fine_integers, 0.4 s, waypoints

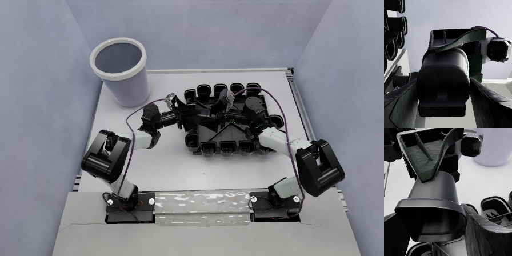R 289 -6 239, 23 97 -2, 97 -23 -11, 59. L 288 16 242, 31 -95 4, 10 7 99, 63. Camera -169 45 960, 49 0 -87, -2 -100 -1
28887,-582,23869,-14300,-10156,-12858,5900,28839,1606,24201,14996,3248,1593,6278

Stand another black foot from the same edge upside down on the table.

28887,-582,23869,-14290,-10158,-12850,8612,28843,1651,24000,15070,3232,1591,2188
